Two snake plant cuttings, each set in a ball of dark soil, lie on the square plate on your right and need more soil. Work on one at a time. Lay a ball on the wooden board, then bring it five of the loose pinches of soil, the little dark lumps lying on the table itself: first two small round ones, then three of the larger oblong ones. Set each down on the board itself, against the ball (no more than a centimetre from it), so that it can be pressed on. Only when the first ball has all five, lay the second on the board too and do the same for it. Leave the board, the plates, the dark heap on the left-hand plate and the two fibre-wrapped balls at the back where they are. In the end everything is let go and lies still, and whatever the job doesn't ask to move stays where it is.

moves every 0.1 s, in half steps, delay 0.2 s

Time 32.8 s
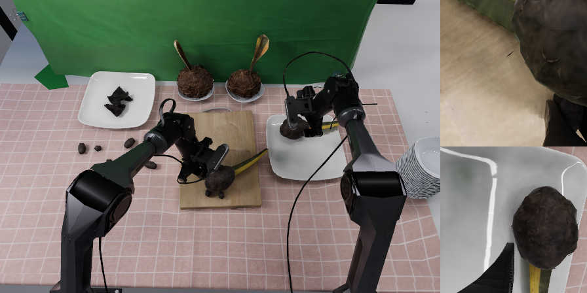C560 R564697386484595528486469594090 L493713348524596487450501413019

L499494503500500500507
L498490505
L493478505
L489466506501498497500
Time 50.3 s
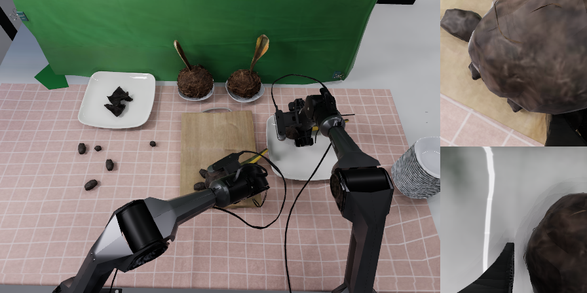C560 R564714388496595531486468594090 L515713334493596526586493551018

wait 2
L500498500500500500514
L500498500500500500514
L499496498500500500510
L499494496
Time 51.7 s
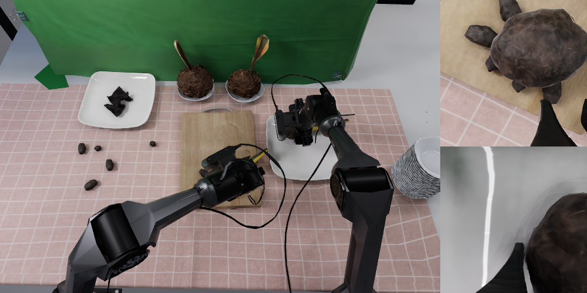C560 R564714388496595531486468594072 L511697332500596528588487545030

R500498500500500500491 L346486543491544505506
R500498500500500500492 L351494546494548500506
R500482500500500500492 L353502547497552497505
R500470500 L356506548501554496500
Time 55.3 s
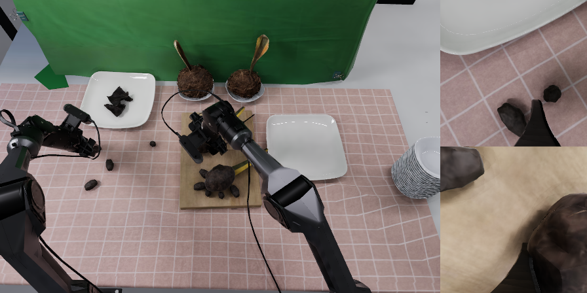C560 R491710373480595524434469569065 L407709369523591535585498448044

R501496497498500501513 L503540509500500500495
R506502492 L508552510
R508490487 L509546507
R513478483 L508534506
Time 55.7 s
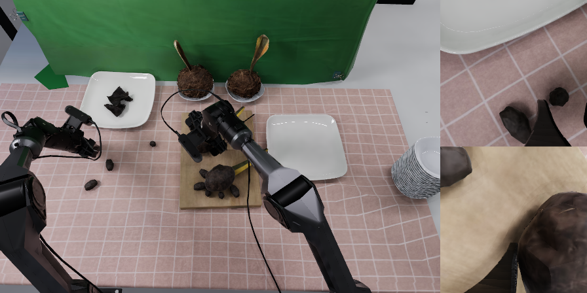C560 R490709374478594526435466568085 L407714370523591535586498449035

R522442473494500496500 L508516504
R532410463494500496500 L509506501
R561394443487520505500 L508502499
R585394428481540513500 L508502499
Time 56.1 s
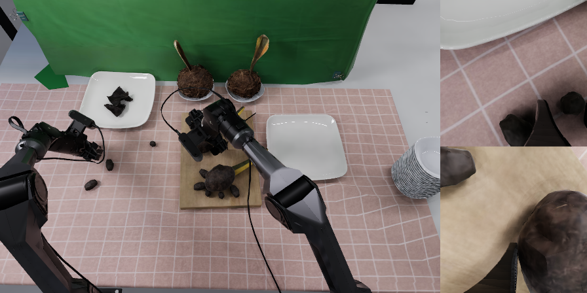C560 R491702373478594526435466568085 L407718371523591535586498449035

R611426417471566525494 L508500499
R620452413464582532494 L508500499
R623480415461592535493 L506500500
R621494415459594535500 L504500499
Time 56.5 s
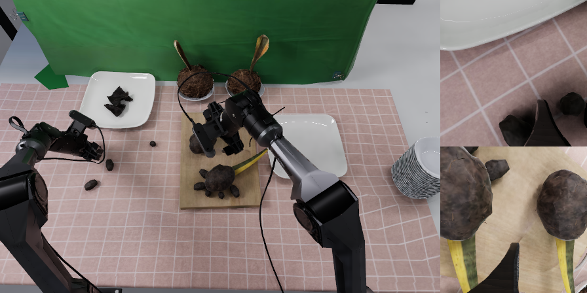C560 R504687362475594523455467583081 L407718371523591535586498449035

R616506415459592535495
R615512415459590535500
R599518425466576529495
R583522435472562523500
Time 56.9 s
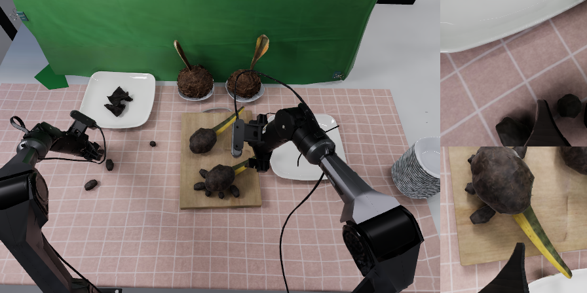C560 R524685349467592520509482598074 L407719371523591535586498448035

R556520453480542515500
R536516464485526512500
R517510477489514506500
R509504482492506503500
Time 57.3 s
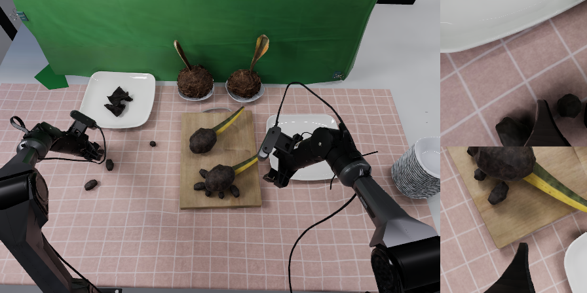C560 R537688341463590521542496590070 L407719371523591535586498448035

R504502486494502500500
R502502487494502500500
R502502487492502501500
R501504485492500501500
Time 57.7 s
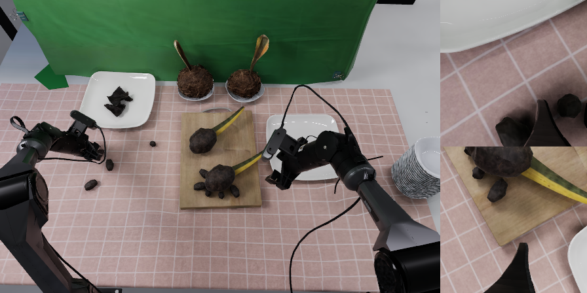C560 R538689340463590522546497589070 L407719371523591535586498448035

R502504487494500500500
R502502487
R501502491
R500502494
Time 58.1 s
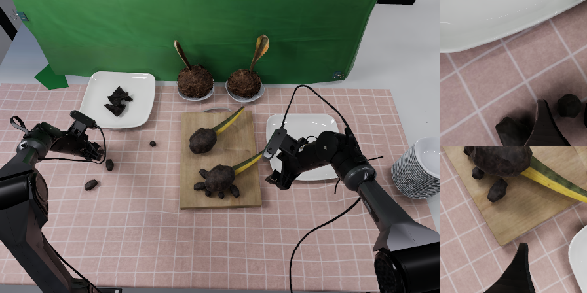C560 R538689340463590522547498588070 L407719371523591535586498448035

hold
hold
hold
hold
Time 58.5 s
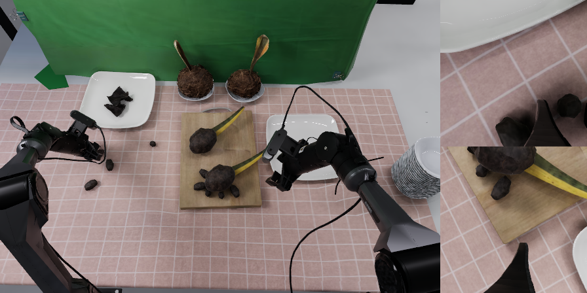C560 R539689339463590520547499588070 L407719371523591535586498448035

L503500501500500500472
L504498501500500500472
L504498501500500500486
L502498499500500500494
L502484499500500500494
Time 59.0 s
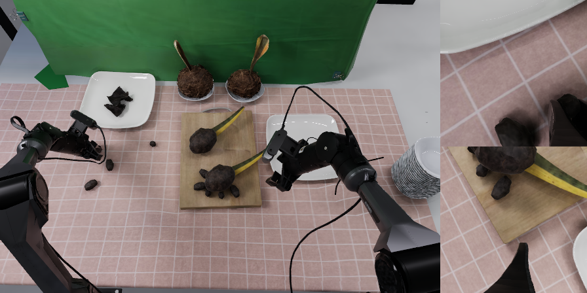C560 R539689339463590520547499588070 L408719371523591535585498448014

L502472499500500500494
L527446499500510500490
L552424499500520500490
L594420497501536502490
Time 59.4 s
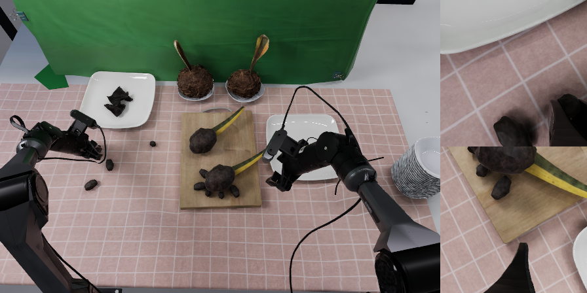C560 R539689339463590520547499588070 L409716370524591534585497448014

L625428494501548502490
L645446492501556502490
L651458490501560502490
L652472491503562503490
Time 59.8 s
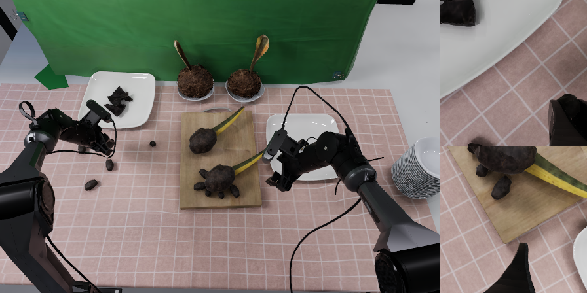C560 R539689339463590520547499588070 L428705370532591527571496429014

L652480491503562503490
L649498495503560501490
L646516493501556502490
L626534496501548502490
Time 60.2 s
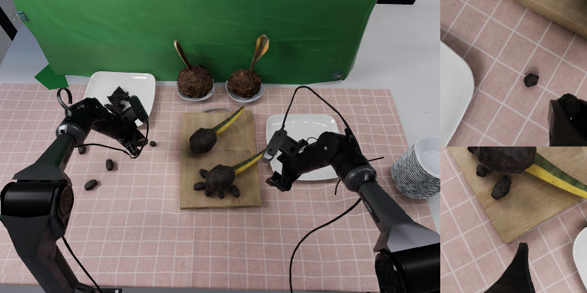C560 R539689339463590520547499588070 L454701368539591516542498409014

L608542500500540500490
L579544506500528500490
L561544510500518500490
L540532511502510499490
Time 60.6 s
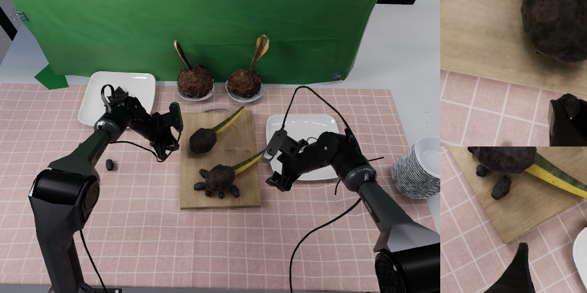C560 R539689339463590520547499588070 L472707367541591506520498402014

L527522512502506499490
L515510512
L509502514
L507498513
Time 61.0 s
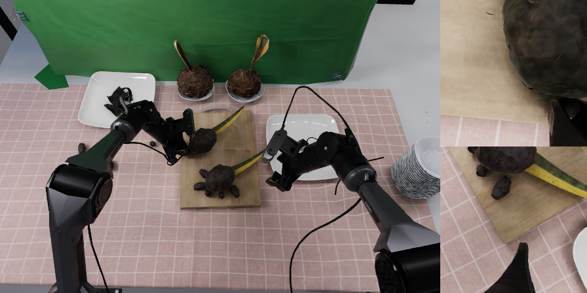C560 R539689339463590520547499588070 L478713367541591501513496401013

L506498511
L506498511
L503498509
L503498508
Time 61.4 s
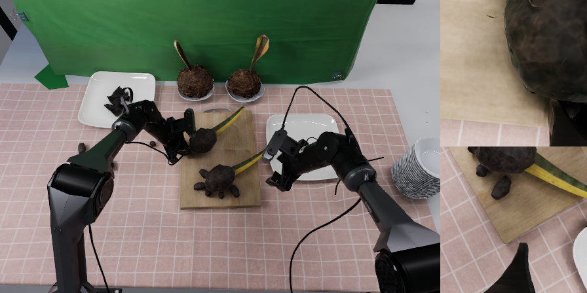C560 R539689339463590520547499588070 L479713367541591502513496401013

L502500506
L501500504
hold
hold
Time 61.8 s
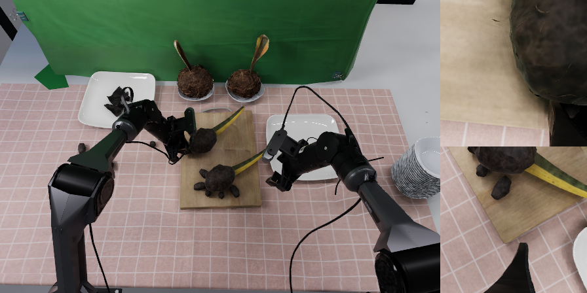C560 R539689339463590520547499588070 L479713368541591503513497401013

hold
L500498500500500500515
L500498500500500500515
L497496499500500500510
L497494499
L490478497
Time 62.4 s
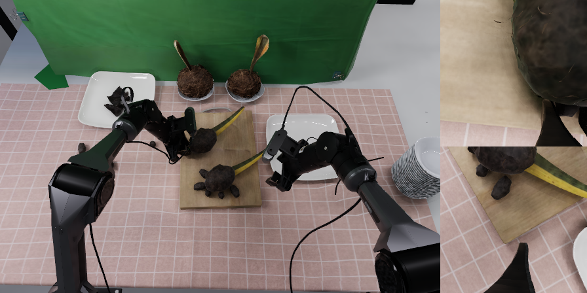C560 R539689339463590520547499588070 L479713368541591503513497401026

L483464495500498500500
L465434495498482501500
L446408496497468503500
L424426501492434507506
L413458507489408510506
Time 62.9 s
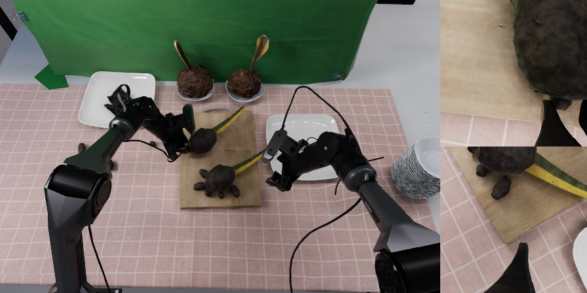C560 R539689339463590520547499588070 L477705369541591506520498402026

L414496509488392508508
L418518514492384507506
L423528516497384503509
L426528518502384499506
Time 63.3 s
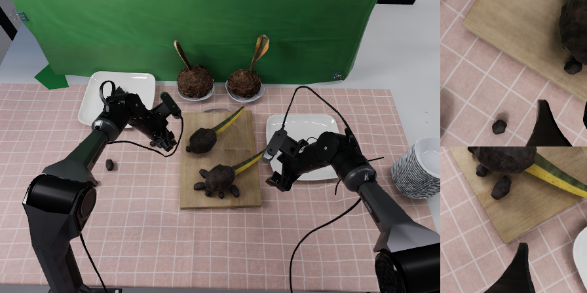C560 R539689339463590520547499588070 L466700370531593518561495421035

L436528516508398497508
L446528515509412497506
L462524511509438497500
L473518507508458497500
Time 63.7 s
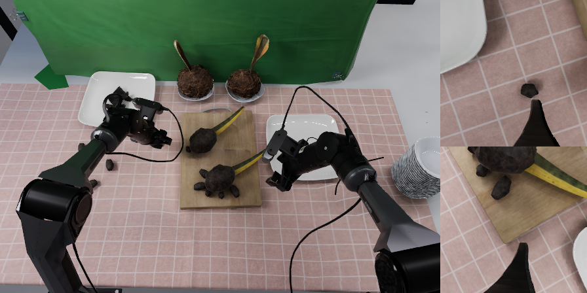C560 R539689339463590520547499588070 L455706372513594532596496473046

L484510503506478500500
L492506501503490501500
L493504498
L495504498
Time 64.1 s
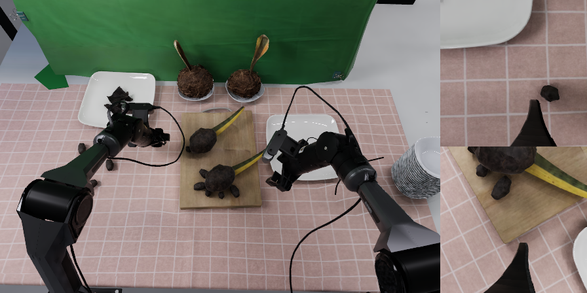C560 R539689339463590520547499588070 L451709374506592538600494497047

L495504498
L495504498
L495502498
hold
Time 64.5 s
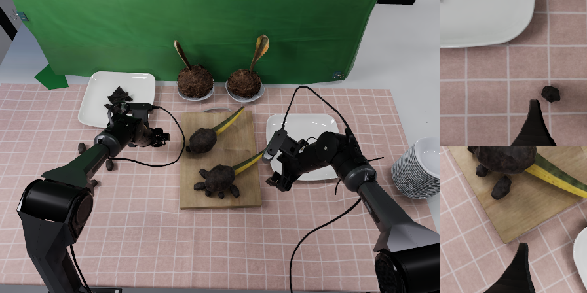C560 R539689339463590520547499588070 L451709374506592538600495497047

hold
hold
hold
hold
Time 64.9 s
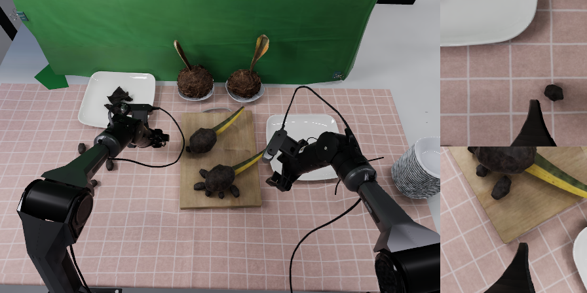C560 R539689339463590520547499588070 L450709373505592538600496497047

L501510504502502499487
L502520506503502501487
L501538510503502501493
L500554513
L501550510
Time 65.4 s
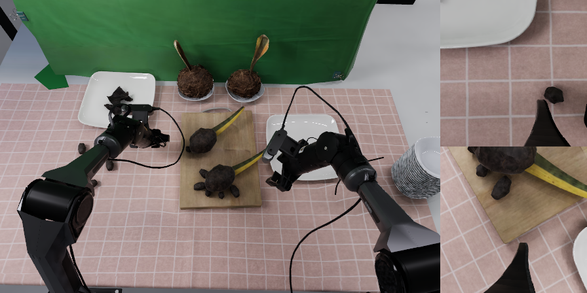C560 R539689339463590520547499588070 L450711374505592540600496496035

L500540506
L499522503
L499512503
L498508501
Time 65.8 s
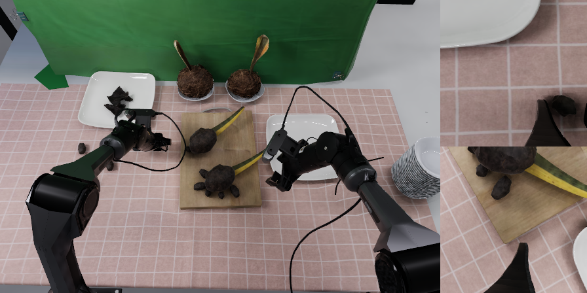C560 R539689339463590520547499588070 L451718376505592540600496496035

L498506501
L498506501
L497506499
L498504501
hold
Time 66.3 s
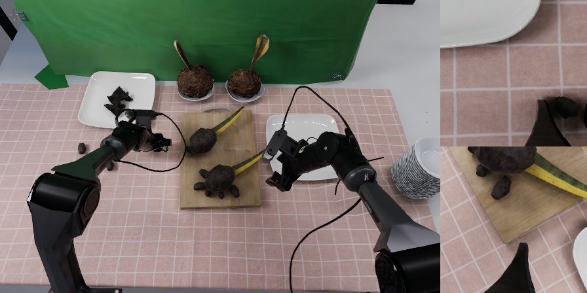C560 R539689339463590520547499588070 L451718376505592540600496496035

hold
hold
hold
hold
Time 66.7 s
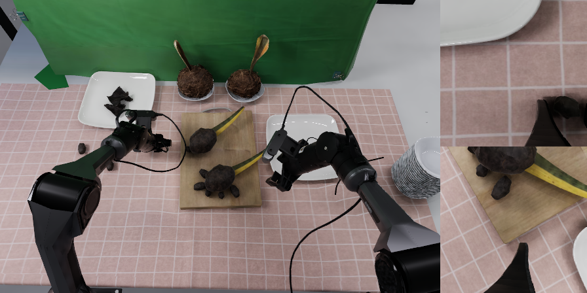C560 R539689339463590520547499588070 L451719375505592539600496496035

L500500500500500500472
L500498500500500500472
L500498500500500500487
L500498500500500500494
L500486500500500500494
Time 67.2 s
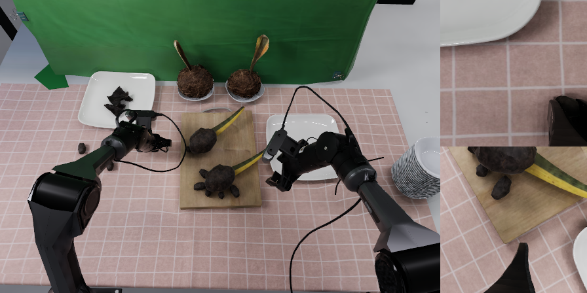C560 R539689339463590520547499588070 L451719375505592539600496496014

L500474500500500500494
L518446485499504498490
L537420472499508498490
L576416450501518497490
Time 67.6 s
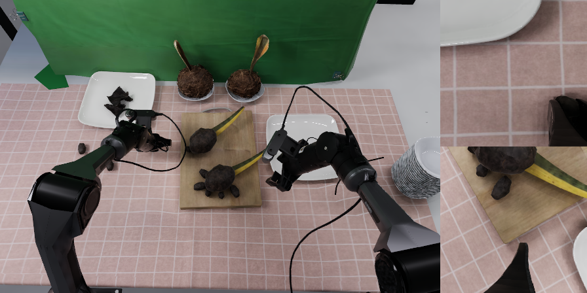C560 R539689339463590520547499588070 L450718375505592539600496496014

L607424431501524496490
L625452420501530496490
L626476413497530497490
L612508431497526497490
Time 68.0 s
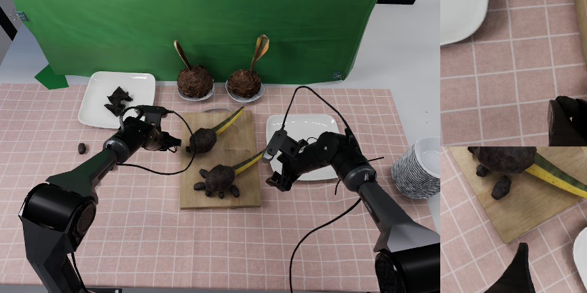C560 R539689339463590520547499588070 L465704367511591539598496483014

L597528451497522497490
L565538486497512499490
L541546513
L524536521
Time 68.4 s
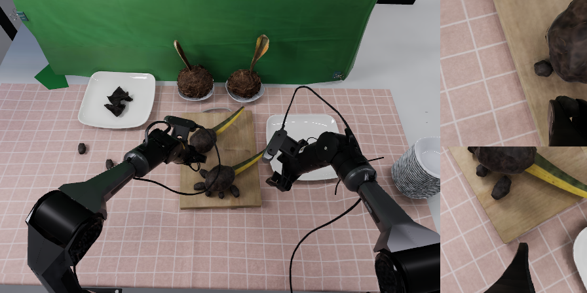C560 R539689339463590520547499588070 L482707358517592535595494469014

L516520522
L510506516
L506498511
L505496507
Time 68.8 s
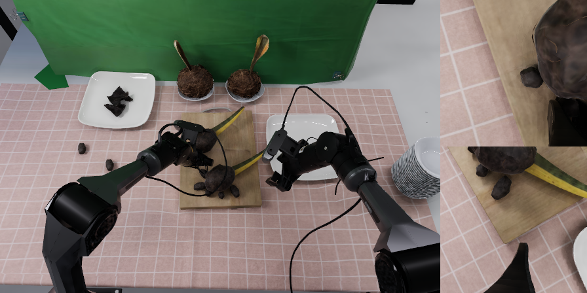C560 R539689339463590520547499588070 L485713360517593534595494469014

L504496505
L502496506
L502496506
L501496504
hold
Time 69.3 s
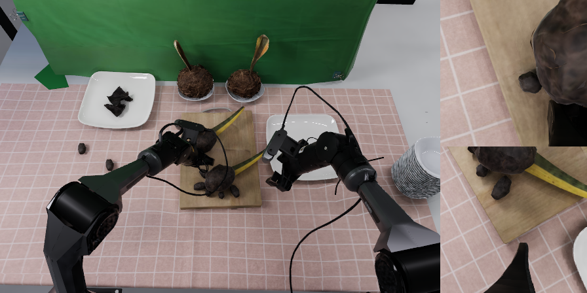C560 R539689339463590520547499588070 L485713361517592535595494469014

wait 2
L500500500502500499514
L500500500502500499514
L499496498500500500509
L498494494
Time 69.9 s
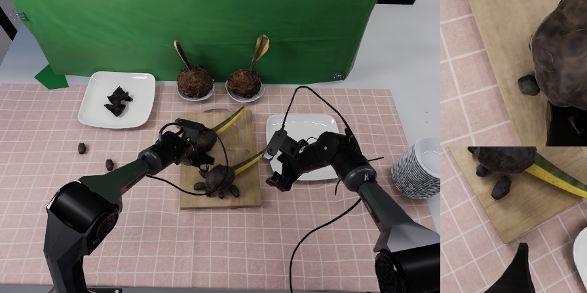C560 R539689339463590520547499588070 L486712362518592536595494469026

L496482489
L494470483
L476438468498502501500
L460414453497504503500
L414422443494514506505
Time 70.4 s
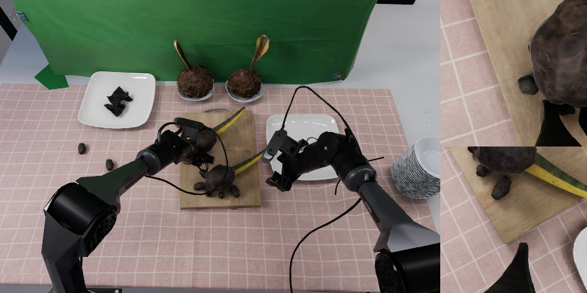C560 R539689339463590520547499588070 L485709361518591536595494469026

L376442442493522509505
L349474443491532512506
L343492445491538512500
L345506446493544511506
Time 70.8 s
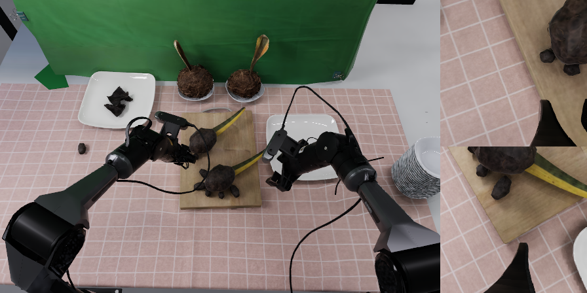C560 R539689339463590520547499588070 L467695354518592534592497460032

L348514447494546508505
L353522450498544505507
L356528451501542502505
L360536451504534499506
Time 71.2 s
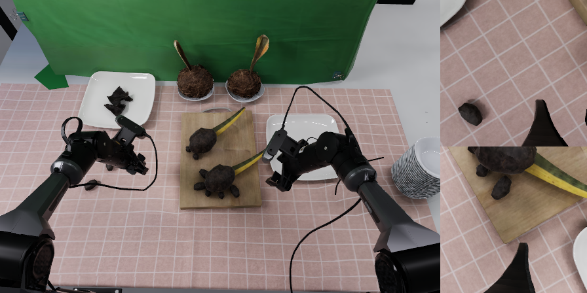C560 R539689339463590520547499588070 L440697348520594528581501441040

L365540454506530498500
L391544462505522496506
L414550466502514495505
L453548474500510494500
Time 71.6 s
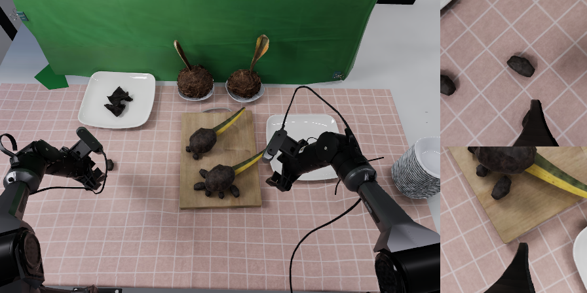C560 R539689339463590520547500588070 L417701343522593529571505430046

L479540482500508494500
L496526489500504494500
L504516492
L508510493
